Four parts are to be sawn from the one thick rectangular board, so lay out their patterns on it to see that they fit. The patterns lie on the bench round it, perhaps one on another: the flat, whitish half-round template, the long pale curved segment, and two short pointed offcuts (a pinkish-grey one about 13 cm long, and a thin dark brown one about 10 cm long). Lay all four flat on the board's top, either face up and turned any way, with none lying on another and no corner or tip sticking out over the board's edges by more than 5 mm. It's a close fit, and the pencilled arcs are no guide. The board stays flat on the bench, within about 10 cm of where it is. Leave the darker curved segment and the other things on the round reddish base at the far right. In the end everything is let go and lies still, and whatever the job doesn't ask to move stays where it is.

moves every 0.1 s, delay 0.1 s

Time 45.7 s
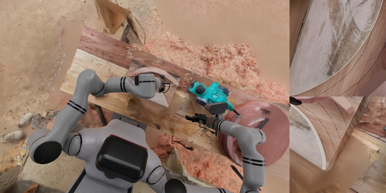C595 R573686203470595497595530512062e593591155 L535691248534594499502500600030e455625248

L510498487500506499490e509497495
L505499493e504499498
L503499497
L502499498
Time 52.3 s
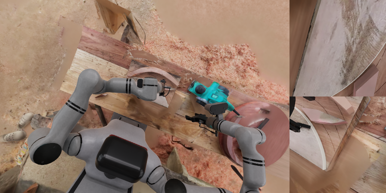C595 R573686203470595497595530512062e593591155 L532701242529595495504504600063e455619250

L407510489490486521500e462507517
L389507486490485525500e455508515
L378502485492485527500e451507513
L373496485495486529500e449506509
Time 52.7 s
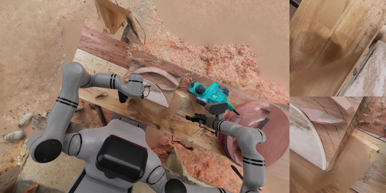C595 R573686203470595497595530512062e593591155 L493704236501599484480516597063e441622256

L375489485498488529500e451505505
L385483486500490527500e454504502
L401481489501493523500e460502499
L425483492501495518500e469501498
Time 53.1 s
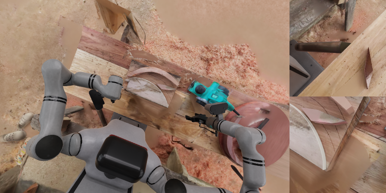C595 R573686203470595497595530512062e593591155 L445699230466592479460506591063e423623258

L455489495501497511500e481500498
L482495497500499504500e492500499
L496499499
hold
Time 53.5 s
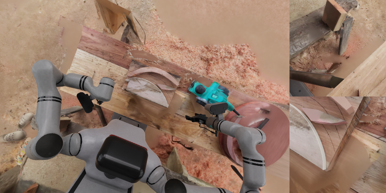C595 R573686203470595497595530512062e593591155 L429695228455587479456500590063e415624257

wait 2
L500506499
L500512500
L501515499
L501515498e503497502
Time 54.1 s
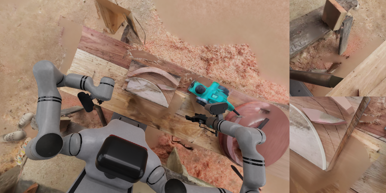C595 R573686203470595497595530512062e593591155 L429698228455587479456499590063e415624257

L501515498e503496502
L501514501
L501514501
L501511498
